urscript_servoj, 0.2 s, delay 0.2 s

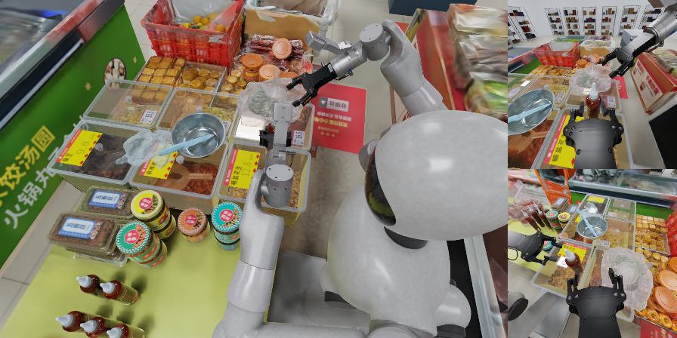R joints -66 45 105 -123 50 60 68, 255 -434 400, 75 28 -59, 36 -93 1, 71. L joints -66 2 67 -107 -78 46 19, 290 -293 374, 16 -92 -35, -98 -17 0, 41. Camera 245 245 992, 11 -54 -84, -98 -21 1
servoj([-1.1550, 0.7786, 1.8376, -2.1539, 0.8807, 1.0456, 1.1861]) # right
rq_move(0) # right
servoj([-1.1513, 0.0396, 1.1661, -1.8750, -1.3661, 0.7947, 0.3347]) # left
rq_move(106) # left

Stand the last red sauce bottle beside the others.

servoj([-1.2108, -0.0642, 1.2389, -1.7262, -1.3500, 0.7157, 0.3072]) # left
rq_move(102) # left
